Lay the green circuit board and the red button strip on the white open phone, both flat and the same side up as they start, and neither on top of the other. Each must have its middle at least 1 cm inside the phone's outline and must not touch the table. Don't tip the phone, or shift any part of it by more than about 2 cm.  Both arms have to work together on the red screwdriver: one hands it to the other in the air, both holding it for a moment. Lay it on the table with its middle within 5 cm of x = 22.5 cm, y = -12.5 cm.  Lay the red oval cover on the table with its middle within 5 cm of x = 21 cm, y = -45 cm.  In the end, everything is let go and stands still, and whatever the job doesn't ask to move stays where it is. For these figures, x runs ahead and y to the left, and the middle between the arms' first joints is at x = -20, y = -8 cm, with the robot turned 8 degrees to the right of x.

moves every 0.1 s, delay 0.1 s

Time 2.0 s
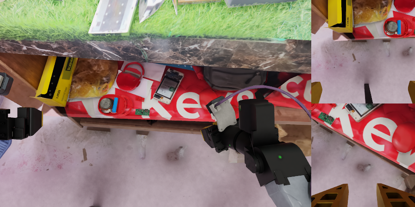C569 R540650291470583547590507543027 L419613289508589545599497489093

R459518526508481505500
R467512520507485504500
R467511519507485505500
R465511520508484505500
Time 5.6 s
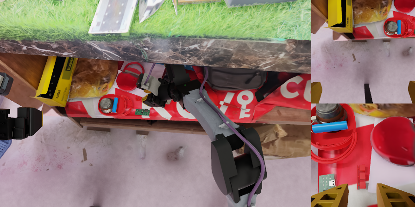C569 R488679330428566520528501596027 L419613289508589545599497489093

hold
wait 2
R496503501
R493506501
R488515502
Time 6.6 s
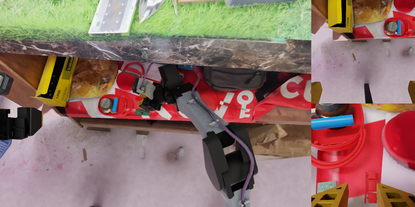C569 R483687328427567516524504597027 L419613289508589545599497489093

R498508511503504501500
R499508509502504500500
R500506507502503500500
R500503507502503500500
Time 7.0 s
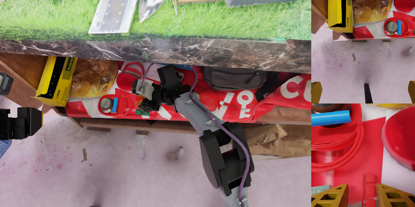C569 R482689329427566517525503597027 L419613289508589545599497489093

R500503506502503499500
R500503506502503499500
R500503506502503499500
R501503506502503499500
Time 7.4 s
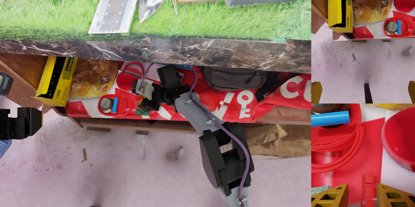C569 R482689329427566517525502597027 L419613289508589545599497489093

R501503505
R502503503501502499479
R502504500500501499479
R501503498499500500491
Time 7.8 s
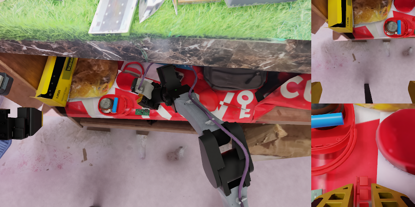C569 R482689331427566520527500596011 L419613289508589545599497489093

R501503497
R501503497
R501503497
R501499497
R501496497
R501489497
R501481497
R501475497
R501468497
R501465497
R501463498
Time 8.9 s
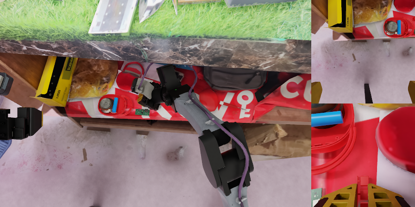C569 R482689331428567520527501596007 L419613289508589545599497489093

R500463499
R500463500
R499463501
R499463501503500502500
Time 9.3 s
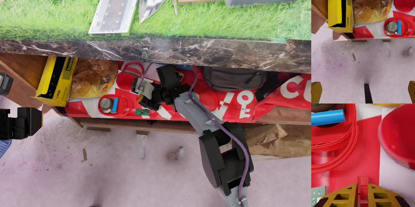C569 R482689330429567518528503596007 L419613289508589545599497489093

R499463502503500502500
R499463502503500502500
R499465503504500502500
R498471504504500502500
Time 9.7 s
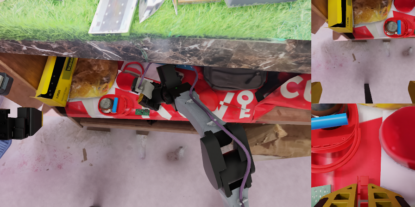C569 R482686329429568518528504596007 L419613289508589545599497489093

R499484503
R499497501
R500506499
R500507498
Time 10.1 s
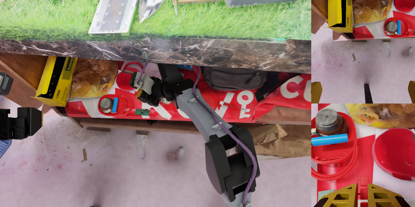C569 R482678331428566521528500596007 L419613289508589545599497489093

R500506499
R500506499
R500506499
R500506499
R500506499
R500505499
R500505499
R504504503499501500500
R509502505499503500500
R520498513499509500500
R530494520499514500500
R532492521500514500500
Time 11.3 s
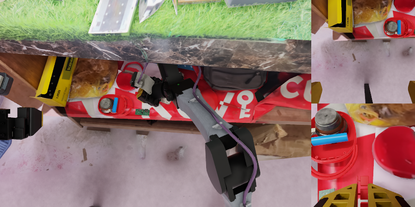C569 R483679331428566521530503595007 L419613289508589545599497489093

R537486527503517500500
R538480530505518500500
R537476531506519500500
R540477535507520500500
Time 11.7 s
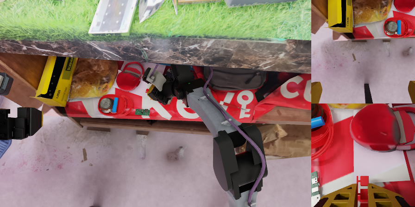C569 R494681336432568528544507589007 L419613289508589545599497489093

R542481536507520499500
R539485533507519499500
R536491530506517499500
R531496526506516499500
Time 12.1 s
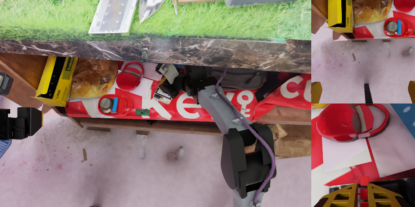C569 R506680344438568540559506581007 L419613289508589545599497489093

R527498524506514499500
R522499520506511499500
R517502517506508499500
R513506514505507498500
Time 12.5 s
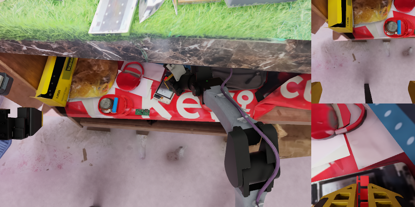C569 R512681349443567547567505574007 L419613289508589545599497489093

R511510511504505498500
R511512510503505498500
R511515509503505498500
R511516508502504498500
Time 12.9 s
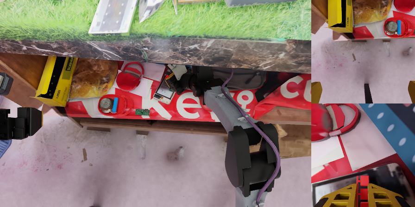C569 R513681350444566550569503573007 L419613289508589545599497489093

R511518508502504498500
R510519508502504498500
R509520507501504498500
R509520506501504498500
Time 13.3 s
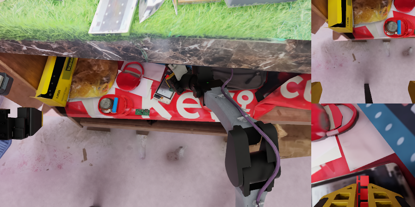C569 R514682351444565551569503572007 L419613289508589545599497489093

R509517506501503497500
R509515506501503497500
R509514506501503497500
R509514506501503497500
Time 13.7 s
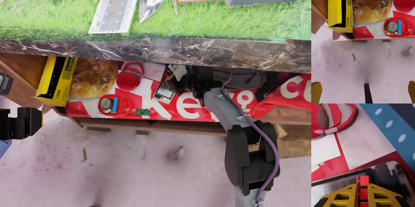C569 R514683351444565551569503572007 L419613289508589545599497489093

R508512505501503498500
R506507504
R503502502
hold
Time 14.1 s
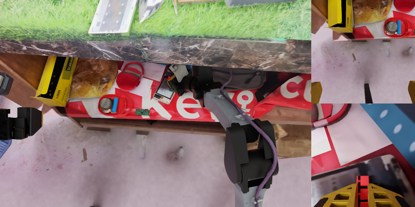C569 R516686352447566553571501570007 L419613289508589545599497489093

hold
hold
hold
hold
R500500499499499500530
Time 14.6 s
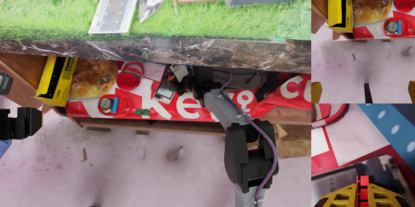C569 R516686352447566554572501570007 L419613289508589545599497489093

R500500499499499500530
R500500499499499500519
hold
hold
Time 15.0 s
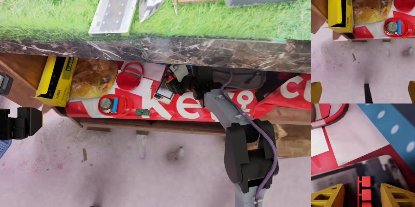C569 R516686353447566554572501570036 L419613289508589545599497489093

hold
R499496499
R499491499
R499477499
R499463499
R497451498
R495441496503497501500
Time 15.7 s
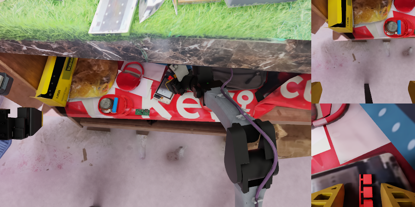C569 R516686352448568551572503570036 L419613289508589545599497489093

R488442486505491501500
R480444477506486502500
R472455468507480502500
R468470461505477502500
